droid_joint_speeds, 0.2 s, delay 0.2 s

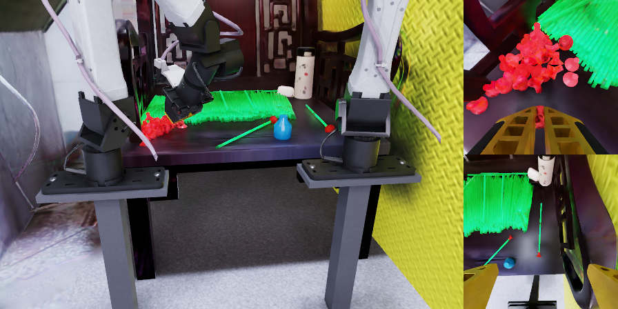R joints -14 76 98 -83 -6 -10, 274 -278 657, 50 -1 -87, -3 -100 -1, 94. L joints -49 89 43 -39 -39 -88, 243 112 389, 53 36 -77, 63 -77 7, 6. Camera -581 75 638, 92 -10 -39, -11 -99 0

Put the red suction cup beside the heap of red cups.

[0.00, 0.00, 0.00, 0.00, 0.00, 0.00, 0.00, 0.00, 0.00, 0.01, -0.02, -0.01, -0.01, 1.00]
